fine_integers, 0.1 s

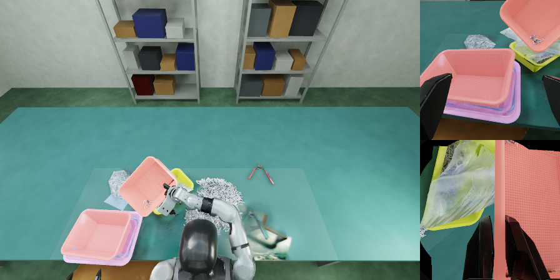R 296 191 266, 37 52 -77, 25 74 62, 9. L -27 397 319, 95 16 -27, 15 -99 -6, 82. Camera -75 -26 1082, 66 3 -75, 4 -100 0
29631,19116,26623,5306,26656,8942,894,-2713,39660,31875,-23940,-1215,-18090,8180

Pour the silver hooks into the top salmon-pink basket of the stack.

29330,20515,26514,5108,26679,9985,0,-2721,39646,31857,-23928,-1206,-18108,8180
